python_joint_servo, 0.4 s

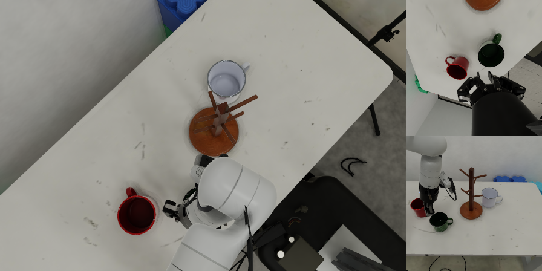R joints 60 67 147 -98 -49 -98 16, 371 151 134, -8 31 -95, -74 -65 -15, 36. Camera 433 70 914, 13 -7 -99, -47 -88 0
arm.servo_j([1.052, 1.178, 2.573, -1.713, -0.848, -1.713, 0.277])
arm.gripper.move(0.036)

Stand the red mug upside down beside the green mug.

arm.servo_j([0.968, 1.102, 2.391, -1.266, -0.828, -1.804, 0.249])
arm.gripper.move(0.037)
